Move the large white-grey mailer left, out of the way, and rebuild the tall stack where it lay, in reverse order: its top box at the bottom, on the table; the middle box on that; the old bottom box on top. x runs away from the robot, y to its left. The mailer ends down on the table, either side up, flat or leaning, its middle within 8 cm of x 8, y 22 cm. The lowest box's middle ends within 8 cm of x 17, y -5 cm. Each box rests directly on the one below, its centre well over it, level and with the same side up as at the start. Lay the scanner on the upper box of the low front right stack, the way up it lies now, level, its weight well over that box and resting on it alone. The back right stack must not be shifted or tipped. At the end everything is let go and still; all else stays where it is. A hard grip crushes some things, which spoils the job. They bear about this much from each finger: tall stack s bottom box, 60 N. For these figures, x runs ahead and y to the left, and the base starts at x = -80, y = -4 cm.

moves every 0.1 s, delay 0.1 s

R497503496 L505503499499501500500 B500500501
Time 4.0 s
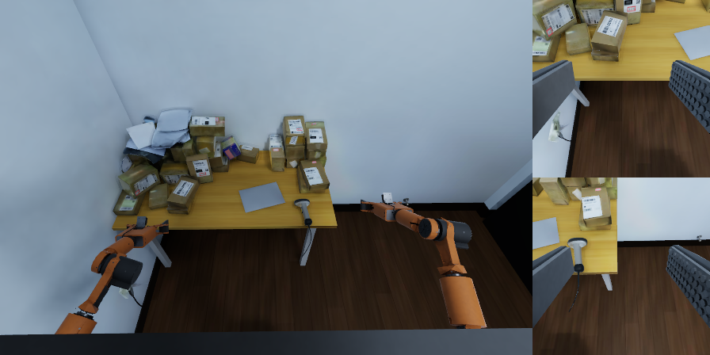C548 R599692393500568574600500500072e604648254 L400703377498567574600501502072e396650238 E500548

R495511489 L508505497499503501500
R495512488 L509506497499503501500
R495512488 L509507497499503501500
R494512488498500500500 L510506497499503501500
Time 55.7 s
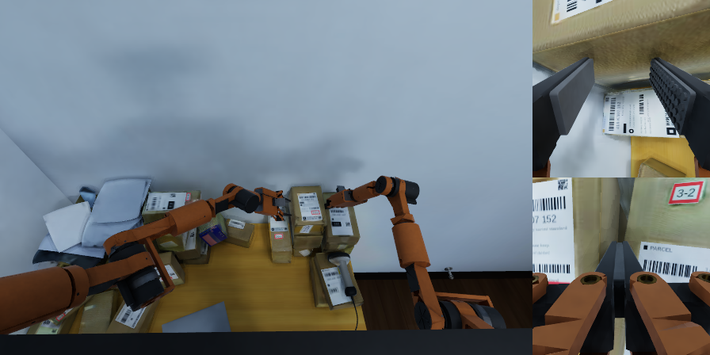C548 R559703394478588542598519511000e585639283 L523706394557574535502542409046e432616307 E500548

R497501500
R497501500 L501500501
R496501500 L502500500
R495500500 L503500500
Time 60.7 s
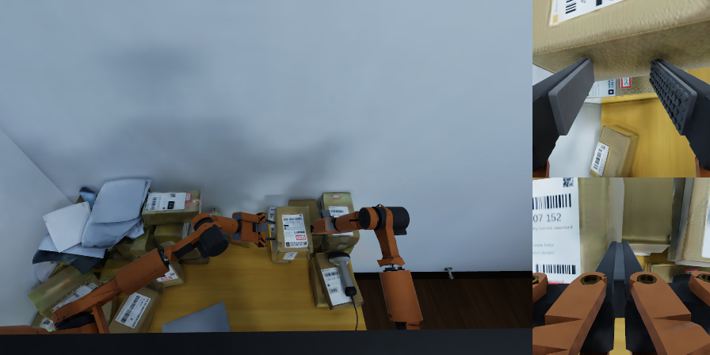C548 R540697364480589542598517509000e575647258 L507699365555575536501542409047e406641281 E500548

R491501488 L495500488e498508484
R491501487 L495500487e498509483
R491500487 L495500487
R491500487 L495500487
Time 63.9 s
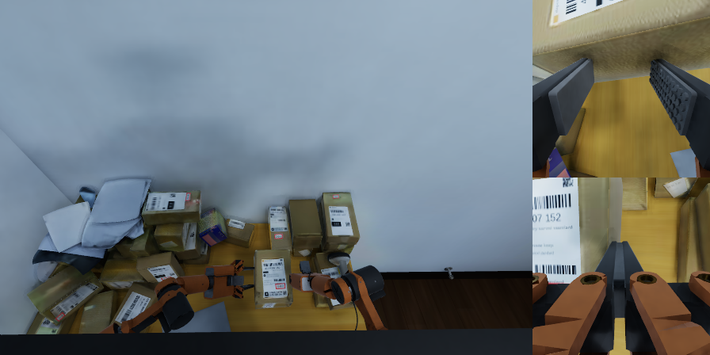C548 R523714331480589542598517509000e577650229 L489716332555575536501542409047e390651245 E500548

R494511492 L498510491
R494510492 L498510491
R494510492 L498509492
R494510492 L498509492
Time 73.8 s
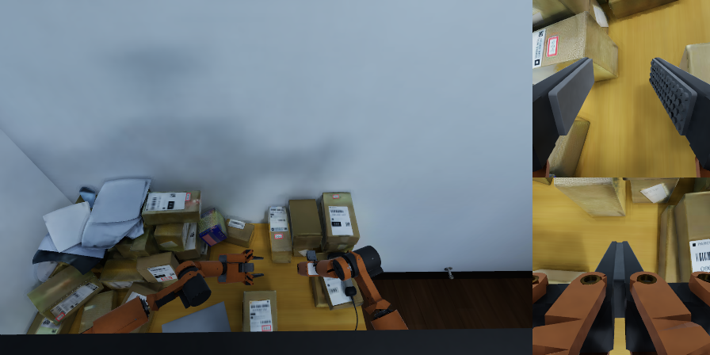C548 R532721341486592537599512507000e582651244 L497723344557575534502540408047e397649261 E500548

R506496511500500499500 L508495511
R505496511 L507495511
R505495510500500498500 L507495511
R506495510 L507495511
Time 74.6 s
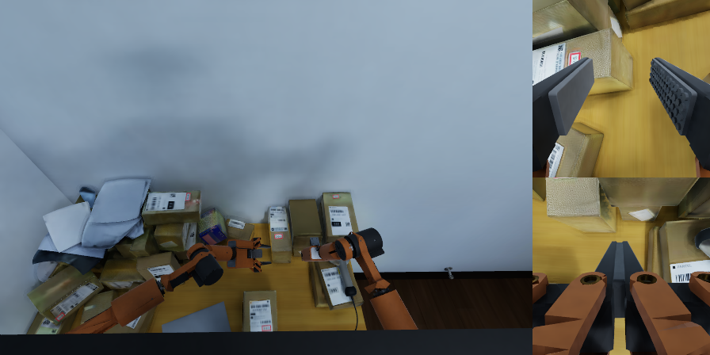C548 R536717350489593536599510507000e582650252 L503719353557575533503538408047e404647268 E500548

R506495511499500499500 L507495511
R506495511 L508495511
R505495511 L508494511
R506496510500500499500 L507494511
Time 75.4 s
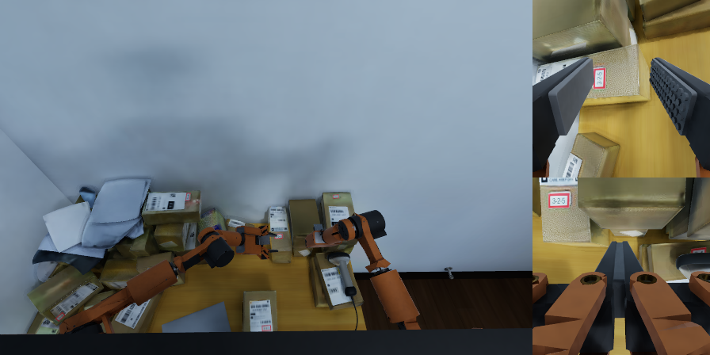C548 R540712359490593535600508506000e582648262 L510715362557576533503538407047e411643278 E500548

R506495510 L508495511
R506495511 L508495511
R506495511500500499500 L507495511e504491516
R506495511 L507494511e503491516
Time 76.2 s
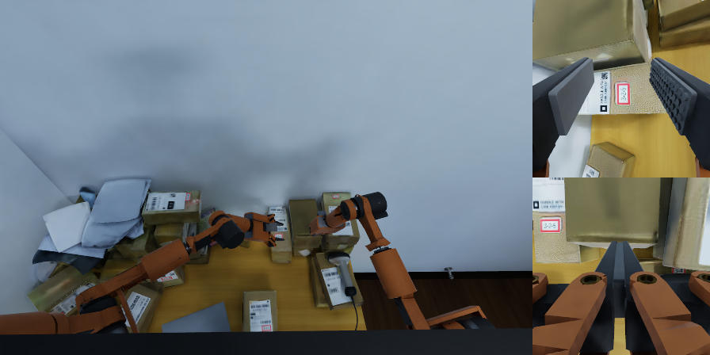C548 R545707368493594533600505506000e582645272 L516711371556576532503536407047e417636289 E500548

R506495511500500499500 L507495511
R506495511 L508495511e505489515
R506495511499501499500 L508495511e505488516
R506495510 L507494512
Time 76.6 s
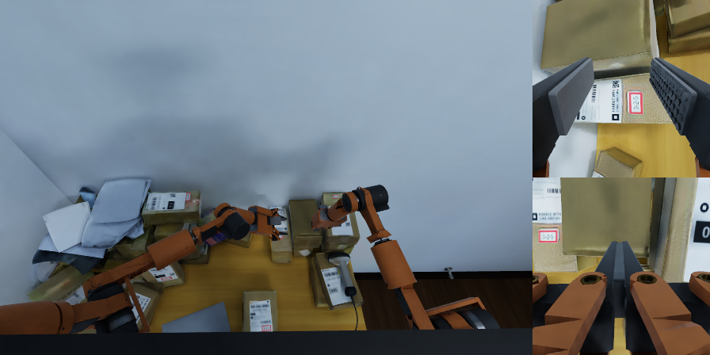C548 R547705373494594533600504506000e583643276 L519709376556576532504536407047e420632294 E500548

R505495511 L506494512
R506496511500500499500 L508495511
R506495511 L508495511499500500500
R506495511499500499500 L508494511
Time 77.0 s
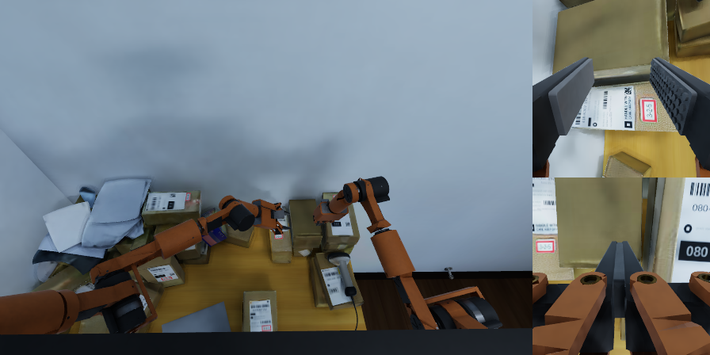C548 R549703377495595532600503505000e583641281 L522707381556577531504536407047e424627298 E500548

R506495511 L508494511
R506495510500500499500 L508495510
R505495509 L507495510
R504497508 L505496508
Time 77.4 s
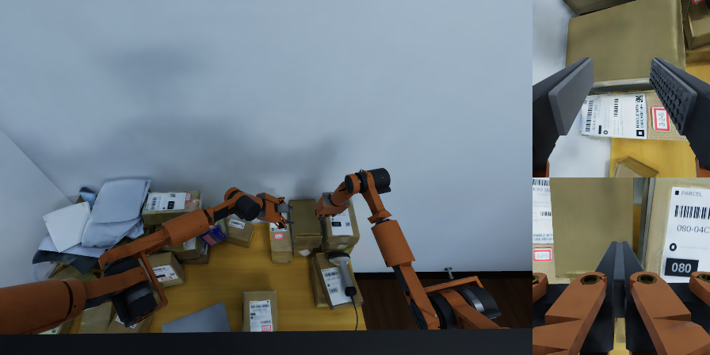C548 R551701381496595531600502505000e583638285 L525704385556577531503535406047e429622303 E500548

R504497507500500499500 L505496507e505488510
R504497507 L505497507e506487511
R504497507 L504496507499499500500
R504498506499500499500 L505497506
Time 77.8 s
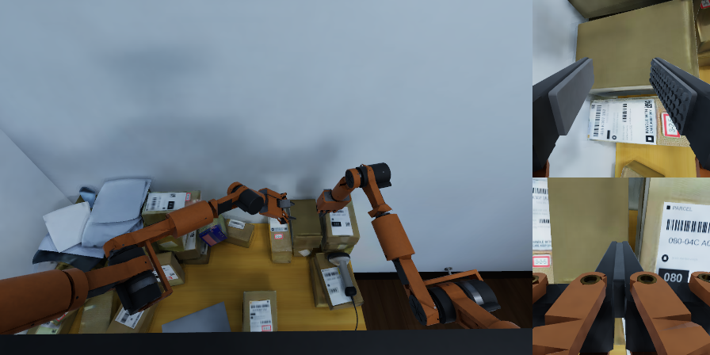C548 R552700384497595531600502505000e583637288 L527703388556577531504535406047e431617306 E500548

R504498506 L505497506
R503497506 L504497505
R503498504 L503497505
R503499504 L503498504
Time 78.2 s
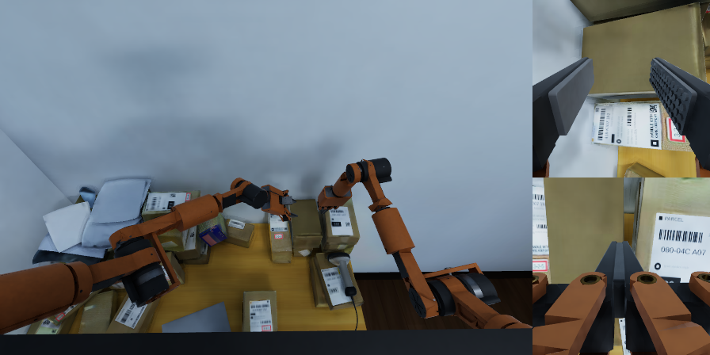C548 R553698387498595530600501505000e583635291 L528702391556577531504534406047e436613308 E500548

R502499504 L503498503
R502499503 L501500501
R502499503 L498503499
R503499504 L497504498
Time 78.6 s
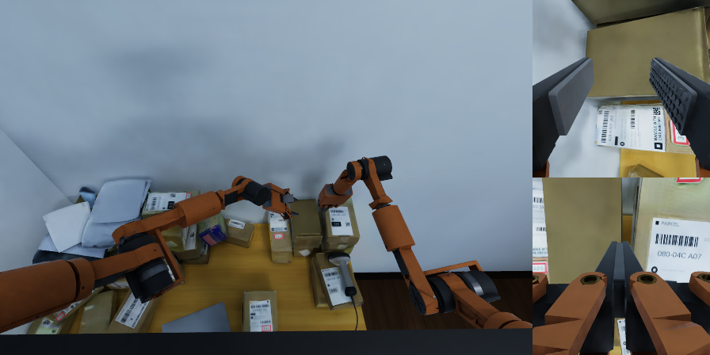C548 R554698388498595530600501505000e583634292 L529701392556577531504534406047e437611309 E500548

R503498504 L498504497
R502498503 L498504497
R502499503 L497504497
R503499504 L497504498
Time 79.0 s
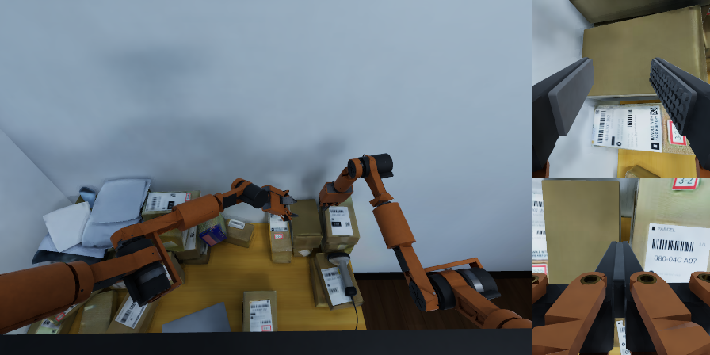C548 R555697389498595530600501505000e583633293 L529702391556577531505534406047e436613308 E500548

R503499504 L497505498e496501501
R502499503 L498503498
R501500502 L499502499
hold
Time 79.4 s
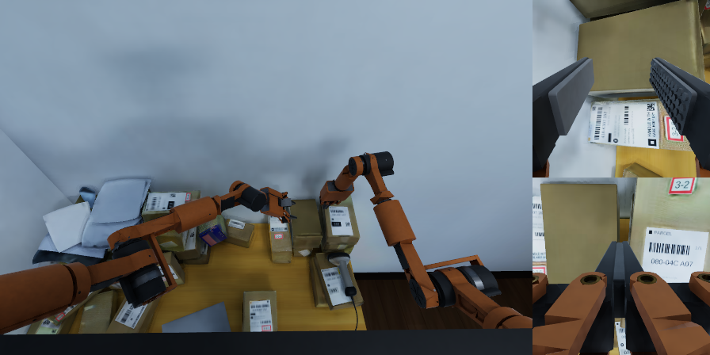C548 R556696390498595530600501505000e584632294 L528704390556577531504534406047e434614308 E500548

hold
hold
L504503503
L509507505
L509505503
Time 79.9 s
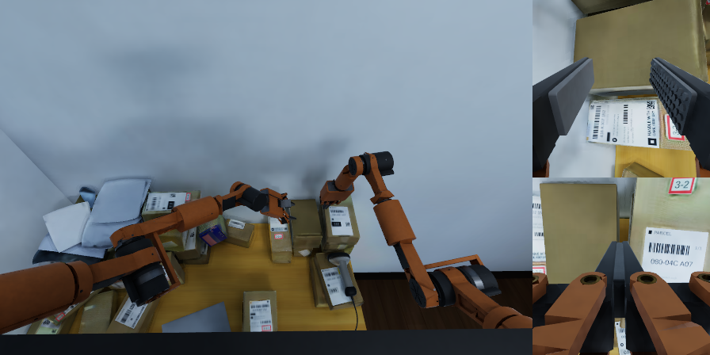C548 R556697390498595530600501505000e584632294 L527706390555577531504534406047e436613308 E500548

L510503503500500499500
L510507505
L510510505
L509510505499501500500
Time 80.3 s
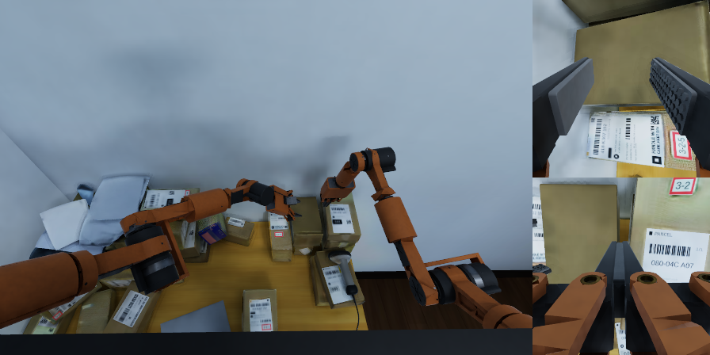C548 R554694389498595530600501505000e582633294 L531704390557576531504535406047e442606310 E500548

R500497500 L508508504501501500500
R501494499 L506506504499501501500
R500492499 L506506504
R500492500 L507507505
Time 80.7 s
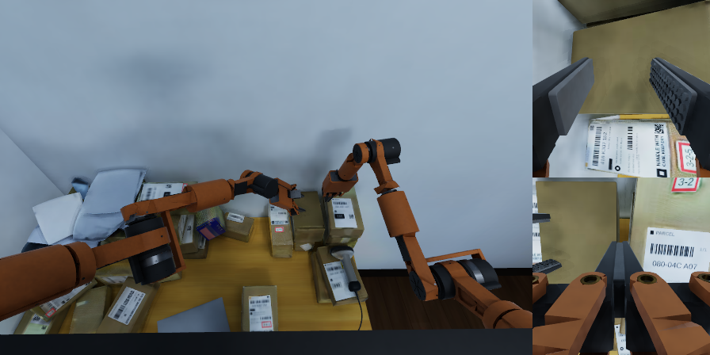C548 R558684389498595530600501505000e586629296 L538695392556577531504535406047e446599312 E500548

R500491500 L504506503e498516501
R500491499 L498506501e497513498
R500490499 L495506500
R501490499 L495505500
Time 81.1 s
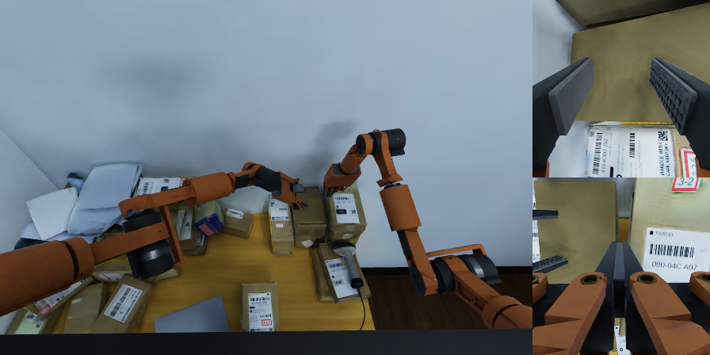C548 R552678390498595530600501505000e580628298 L533690394557577530503534406047e440597314 E500548

R500492500 L495504500e500507494
R500495500 L495505500e500509493
R500497500 L495506499e501506494
L497503499e502503495
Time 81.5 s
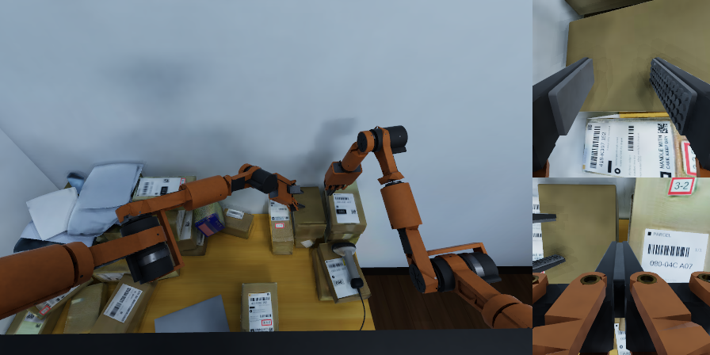C548 R552676390498595530600501505000e580627299 L531692394556577530504534406047e438600313 E500548

L498503500e503501496
L497502500
L497502499
L497503499
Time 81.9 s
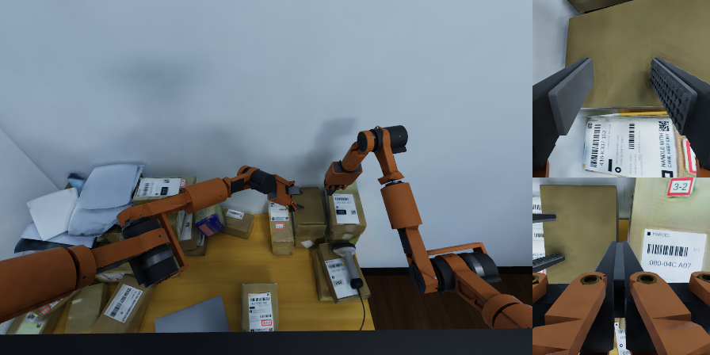C548 R552676390498595530600501505000e580627299 L530693394557577530503535406047e438602312 E500548

L496503500
L496502499
L495502499
L494502500
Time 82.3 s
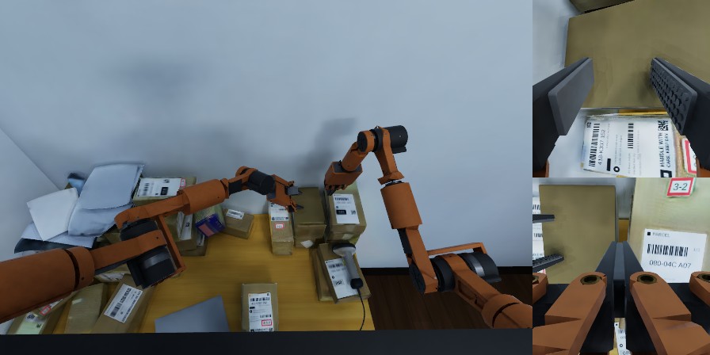C548 R552676390498595530600501505000e580627299 L529693394557576530504534406047e436603312 E500548

L494502499
L494502499
L493502500
L495502499
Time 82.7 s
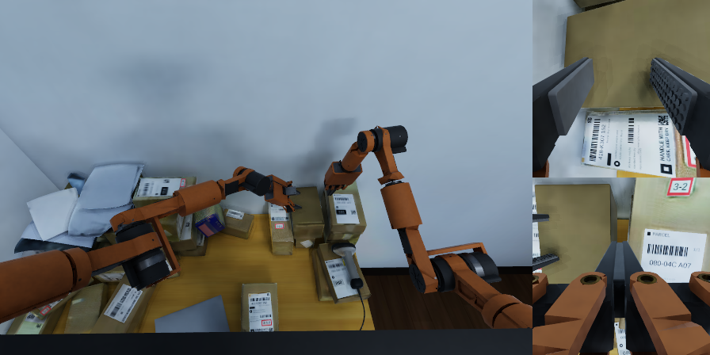C548 R552676390498595530600501505000e580627299 L528693394557576530504534406047e434605312 E500548

L498502499
L498502500
L499502499
L498502499
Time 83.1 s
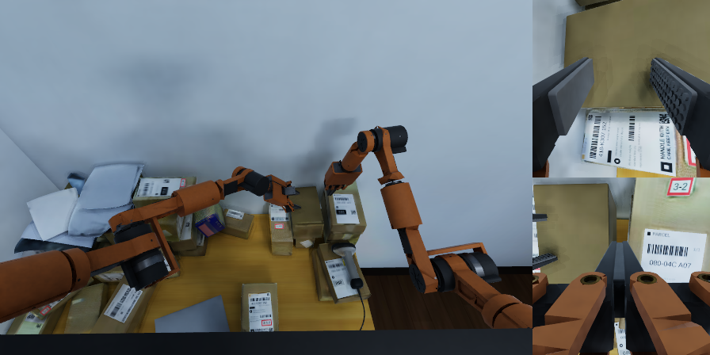C548 R552676390498595530600501505000e580627299 L527693394558576530504534406047e433605312 E500548

L498501499
L498502499
L498502499
L499501499
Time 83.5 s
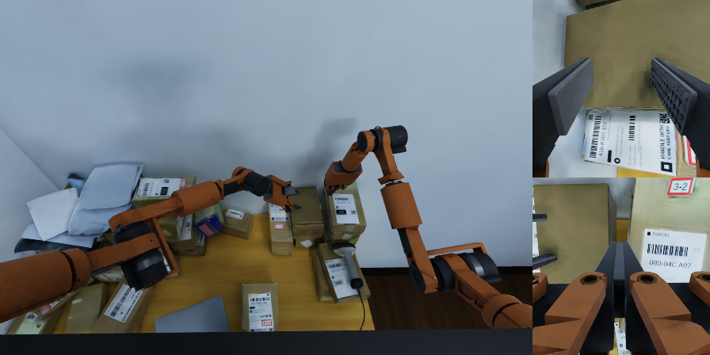C548 R552676390498595530600501505000e580627299 L527693394558576531504534406047e433606312 E500548

L498502500
L498502500
hold
L498501499
L498502499
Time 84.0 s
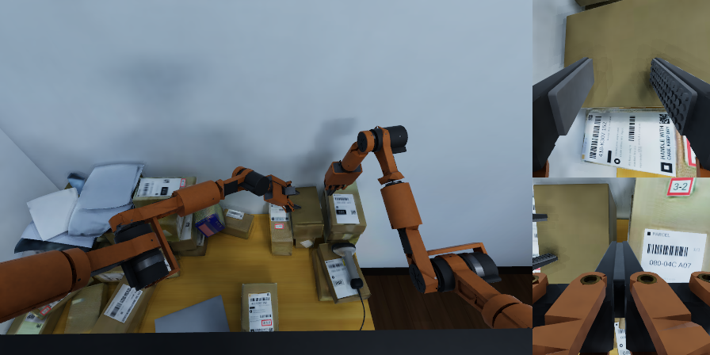C548 R552676390498595530600501505000e580627299 L527693394558576530504534406047e433605312 E500548

L498502499
hold
R498505502497502499500 L498502499
R496510504495503499500 L498502499
R495508505496502500500 L498502499
